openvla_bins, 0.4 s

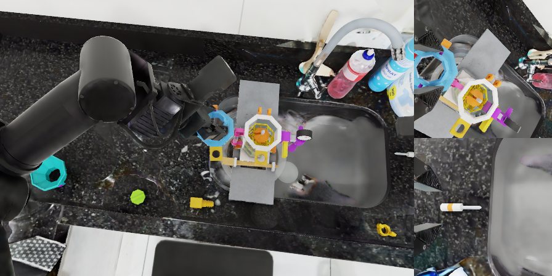R 609 32 854, 25 32 91, 6 -95 31, 48. L 22 -41 727, 43 3 90, 52 81 -27, 50. Camera 884, 0 -31 -95

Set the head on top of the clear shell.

128 128 128 128 128 128 119 176 129 116 128 133 140 86
